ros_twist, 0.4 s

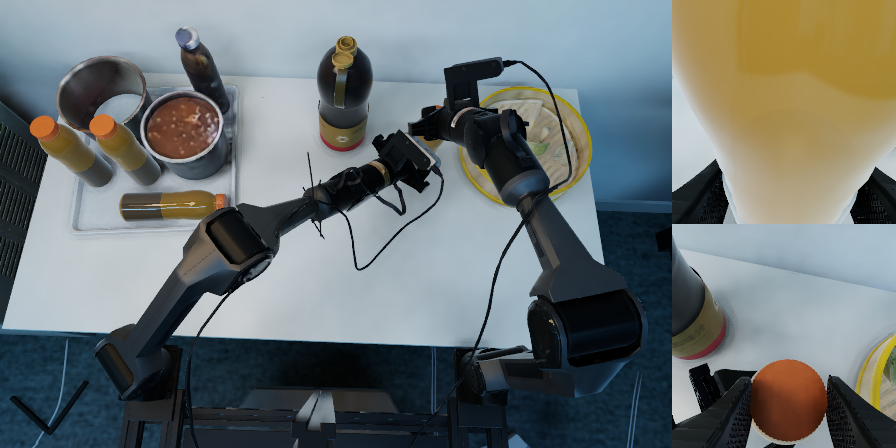R 424 -207 210, 62 12 -78, 20 -98 1, 41. L 427 -203 71, 59 -70 -41, -76 -65 1, 60. Camera -8 -26 895, 32 -1 -95, 1 -100 1

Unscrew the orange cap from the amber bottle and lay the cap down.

right_twist: {linear: {x: 0.000, y: -0.002, z: 0.001}, angular: {x: 0.01, y: 0.01, z: 0.61}}
right_gripper: {position: 0.010}
left_twist: {linear: {x: 0.000, y: 0.002, z: -0.004}, angular: {x: 0.04, y: 0.00, z: -0.01}}
left_gripper: {position: 0.020}
